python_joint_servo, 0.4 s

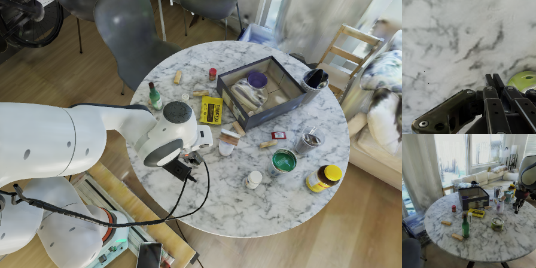R joints -10 -16 -2 -162 -1 148 -16, 363 -73 124, 2 0 -100, -7 100 0, 6. Camera 161 -306 933, 35 29 -89, 64 -77 0
arm.servo_j([-0.168, -0.275, -0.036, -2.827, -0.010, 2.582, -0.274])
arm.gripper.move(0.006)

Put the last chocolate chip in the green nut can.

arm.servo_j([-0.046, -0.094, 0.112, -2.636, 0.015, 2.550, -0.100])
arm.gripper.move(0.000)
